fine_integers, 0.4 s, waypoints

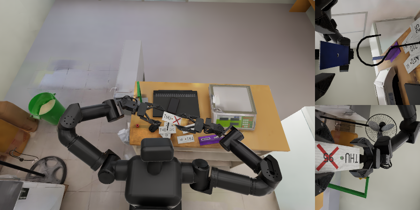R 316 -126 268, 26 96 -15, 96 -23 18, 55. L 329 -35 288, -20 -95 -22, 95 -24 18, 76. Camera -115 -23 1255, 48 2 -88, 4 -100 0
31577,-12591,26812,-14390,-13332,-14327,5538,32889,-3517,28805,16202,10788,-11074,7564

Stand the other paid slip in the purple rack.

30997,-16402,27051,-13012,-18079,-13625,4386,32860,1323,24965,12876,13543,-12117,7592
